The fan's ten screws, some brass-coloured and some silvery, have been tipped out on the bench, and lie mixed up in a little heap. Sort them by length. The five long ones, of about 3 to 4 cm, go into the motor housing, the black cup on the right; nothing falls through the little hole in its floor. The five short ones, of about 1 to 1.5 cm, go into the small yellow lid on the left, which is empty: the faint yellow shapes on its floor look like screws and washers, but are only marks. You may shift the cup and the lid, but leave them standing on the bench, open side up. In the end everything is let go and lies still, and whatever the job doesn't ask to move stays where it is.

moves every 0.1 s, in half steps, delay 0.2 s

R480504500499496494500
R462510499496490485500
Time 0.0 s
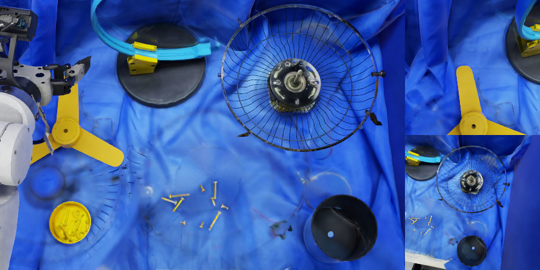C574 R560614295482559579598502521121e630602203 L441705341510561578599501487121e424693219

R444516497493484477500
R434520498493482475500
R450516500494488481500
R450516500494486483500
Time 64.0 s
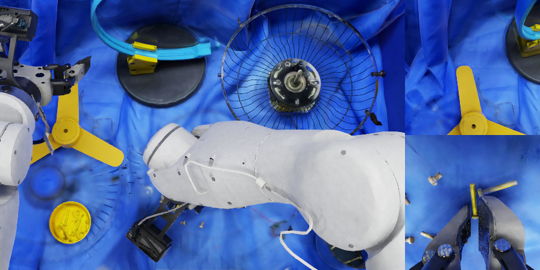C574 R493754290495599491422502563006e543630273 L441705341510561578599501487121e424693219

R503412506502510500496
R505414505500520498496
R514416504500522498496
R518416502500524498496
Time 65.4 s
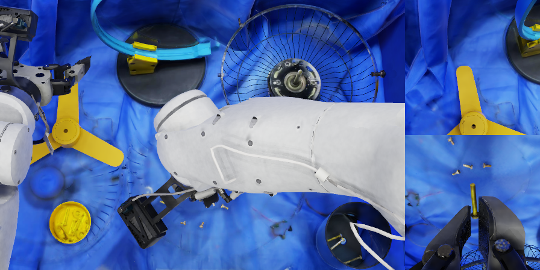C574 R499719288495599491442504581006e553600268 L441705341510561578599501487121e424693219

R657528471498542486496e517452476
R690520465500552482496e522444468
R707508459504560480496e523440465
R701492453508564481496e523444461
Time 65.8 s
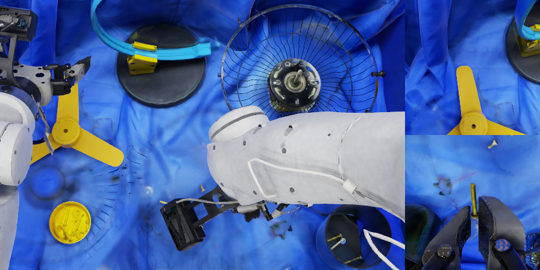C574 R522724283499600490462509592006e555594265 L441705341510561578599501487121e424693219

R680482450510560483496e521448462
R636478457510548487496e516460468
R584484470507530491496e511476479
R536492488504514497496e505488491
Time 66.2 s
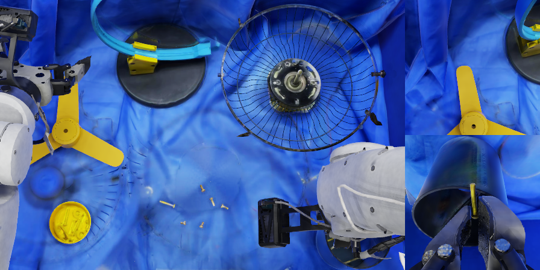C574 R558723273507600495504505600006e559584259 L441705341510561578599501487121e424693219

R508498497
hold
hold
hold
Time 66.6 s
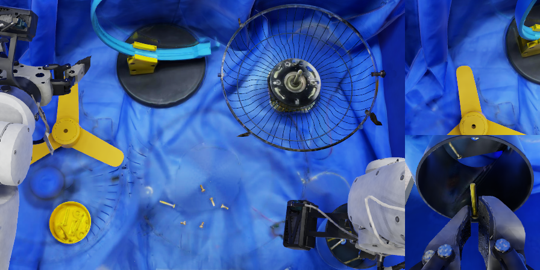C574 R565722271509600497514502599006e561582257 L441705341510561578599501487121e424693219

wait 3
R502522500
R504546499
R505566493
R507574493
R505562493
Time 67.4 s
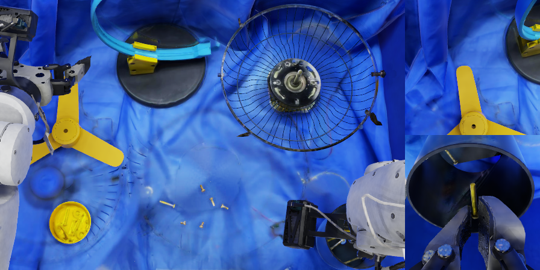C574 R566725271509600498515501599006e560584259 L441705341510561578599501487121e424693219

R505554493
R504552497
R505548495
R503542494
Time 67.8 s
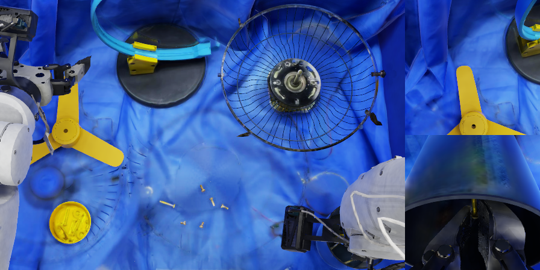C574 R567739271509600497515501599006e560596267 L441705341510561578599501487121e424693219

R500534496
R498528498
R498520498
R500514498
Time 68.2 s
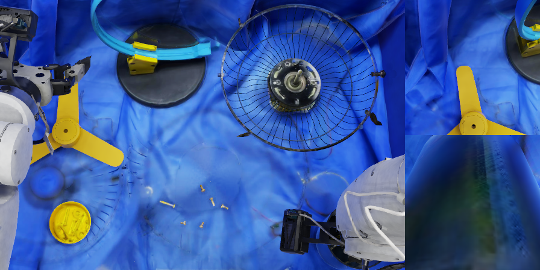C574 R567746271509600497515502599006e560604271 L441705341510561578599501487121e424693219

R500506498498498500514
R500504498498498500506
hold
hold
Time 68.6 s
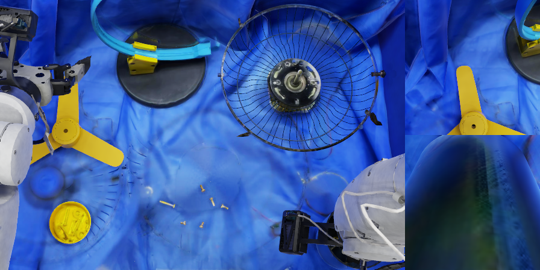C574 R567748270509600497515502599007e560606272 L441705341510561578599501487121e424693219

hold
hold
hold
R500492500
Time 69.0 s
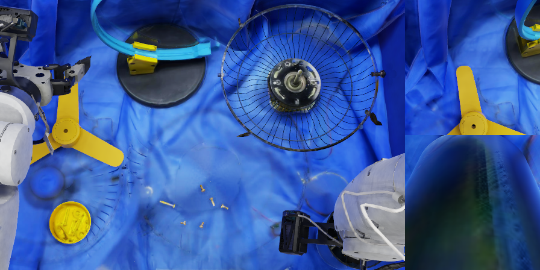C574 R567748270509600496514502599011e560606272 L441705341510561578599501487121e424693219

R500484500
R500468502
R500458502
R491432505502502500506
R485412506502502500506
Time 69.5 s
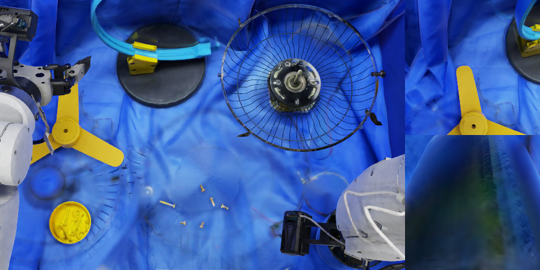C574 R567745270509599496514503599011e560603271 L441705341510561578599501487121e424693219

R472404513504512500500
R466404514506522501500
R458404515506526501500
R456406515506526501500
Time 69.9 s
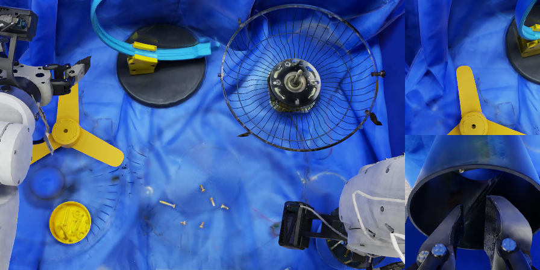C574 R564728270510599495521503598016e560587261 L441705341510561578599501487121e424693219

R470442512506514501500
R489478509
hold
hold
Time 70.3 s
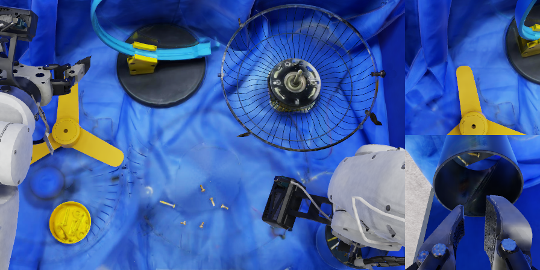C574 R558714272509600497534500594017e560576251 L441705341510561578599501487121e424693219

hold
R495502505e498504504
R483514522502494498500e494516517
R463530542502490496500e485534536
R437546553502486496500e478554550
R412558560504484499500e472570559
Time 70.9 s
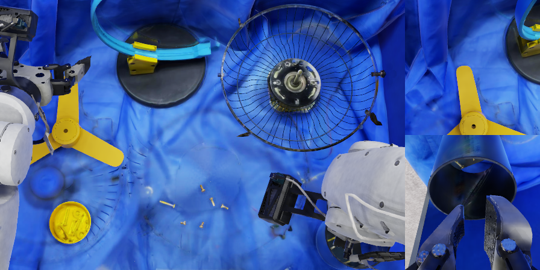C574 R556715275510599498532498595017e559579253 L441705341510561578599501487121e424693219

R386570556506486503500e468586563
R363578545503490506500e464600560
R347580529501494508500e463610554
R341576514501498510500e464616544
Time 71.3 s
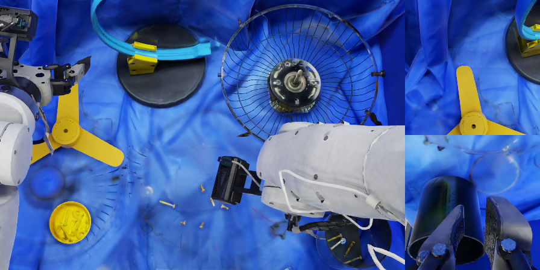C574 R538727287511599503524494597017e554592264 L441705341510561578599501487121e424693219

R343570497496504514500e466614532
R355562484494510515500e467608520
R376552478492514513500e472598511
R401542473493514509500e477584505
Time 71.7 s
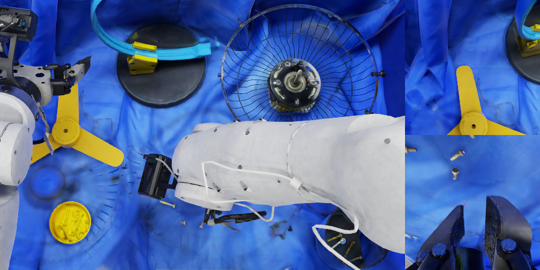C574 R511739291506600504523495597017e548611272 L441705341510561578599501487121e424693219

R428530477493514507500e482564500
R456520482493508505500e490538499
R483510494e496518500
R494504497
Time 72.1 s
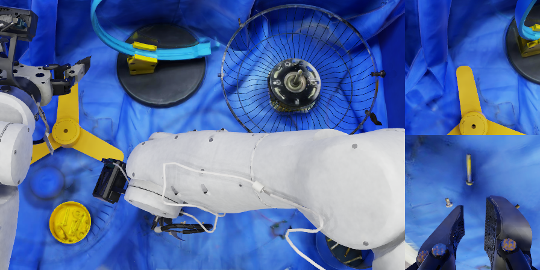C574 R490747287499600499533501594017e543628273 L441705341510561578599501487121e424693219

hold
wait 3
R500510500
R500520502500496500500
R502526502
